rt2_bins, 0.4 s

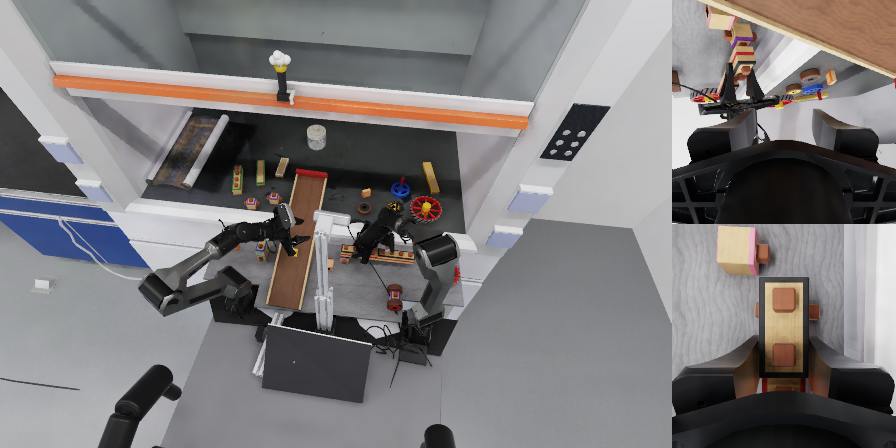R 212 -58 -1, -5 43 -90, 100 7 -3, 31. L 179 115 131, 53 -66 -53, 84 51 20, 55. Camera -461 -101 1108, 57 10 -82, 17 -98 1

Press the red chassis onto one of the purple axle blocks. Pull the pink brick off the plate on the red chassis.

0 139 139 148 141 117 121 210 128 128 128 128 128 128 88
